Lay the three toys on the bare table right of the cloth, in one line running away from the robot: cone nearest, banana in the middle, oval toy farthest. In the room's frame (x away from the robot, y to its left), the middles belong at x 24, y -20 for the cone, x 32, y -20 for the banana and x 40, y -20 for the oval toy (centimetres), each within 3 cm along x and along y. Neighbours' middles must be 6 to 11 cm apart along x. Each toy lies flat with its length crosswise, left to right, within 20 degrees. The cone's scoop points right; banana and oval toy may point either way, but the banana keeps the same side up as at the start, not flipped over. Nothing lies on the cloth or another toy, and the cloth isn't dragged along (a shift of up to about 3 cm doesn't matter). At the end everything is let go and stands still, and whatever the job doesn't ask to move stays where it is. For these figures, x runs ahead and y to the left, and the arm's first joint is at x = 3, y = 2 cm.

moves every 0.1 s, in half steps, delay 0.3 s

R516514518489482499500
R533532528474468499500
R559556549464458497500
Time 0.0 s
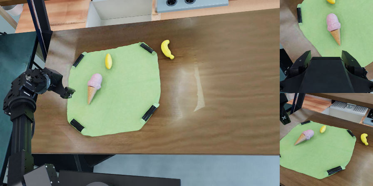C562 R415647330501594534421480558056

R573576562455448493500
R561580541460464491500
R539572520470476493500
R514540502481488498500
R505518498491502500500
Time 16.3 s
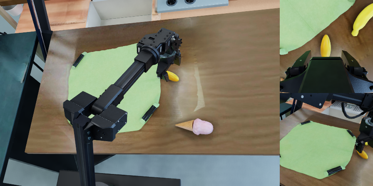C562 R486667346501600499443500418056

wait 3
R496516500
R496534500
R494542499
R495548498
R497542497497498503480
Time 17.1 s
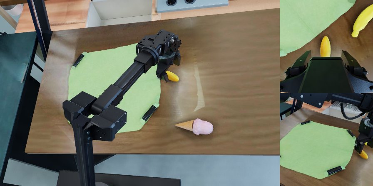C562 R486669346502600501443502418056

R497536497495498502481
R499520497497500501460
R499512497497500501462
R499510497497500501477
R501508498497500501480
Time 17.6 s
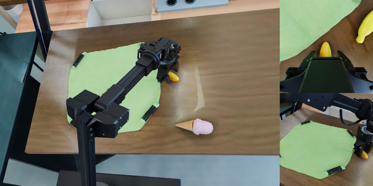C562 R485675346502600502443503418031

R499510497497500501480
R499510497497498501480
R499486497
R501466498
R502448501
R502438501
R505452504
R505472504504500495490
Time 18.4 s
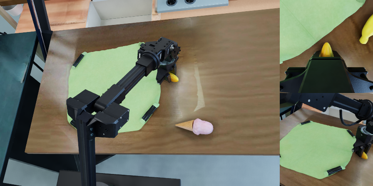C562 R485675345500600499443499418021

R504486502
R503488503
R502488501
R502488501
R502490501
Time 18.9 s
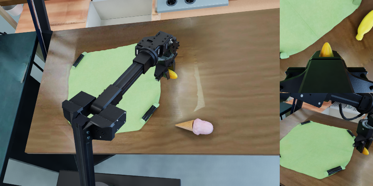C562 R484670345500600499443499418021

R503492503
hold
hold
hold
hold
R521504498500486500490
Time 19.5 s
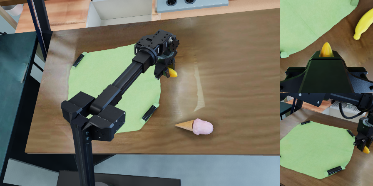C562 R485668346500600500443500418021

R544508496499472502490
R573518494499456502490
R598532488497446501490
R590550482496456500490
R567560482497466503490
R534550487497484503490
R515542491
